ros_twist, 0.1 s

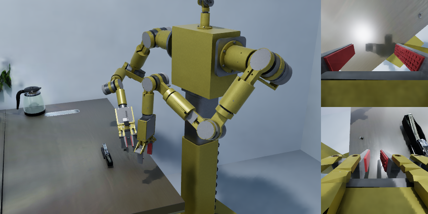R 311 -188 41, 20 65 -73, 93 -36 -7, 24. L 380 80 99, 3 -6 -100, -85 -53 0, 83. Base. Camera 1123 1330 872, -52 -78 -34, -83 55 0

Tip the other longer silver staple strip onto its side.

right_twist: {linear: {x: -0.026, y: 0.033, z: -0.022}, angular: {x: -0.49, y: 0.22, z: -0.09}}
right_gripper: {position: 0.026}
left_twist: {linear: {x: 0.000, y: 0.000, z: 0.000}, angular: {x: 0.00, y: 0.00, z: 0.00}}
left_gripper: {position: 0.083}
cmd_vel: {linear: {x: 0.000, y: 0.000}, angular: {z: 0.00}}
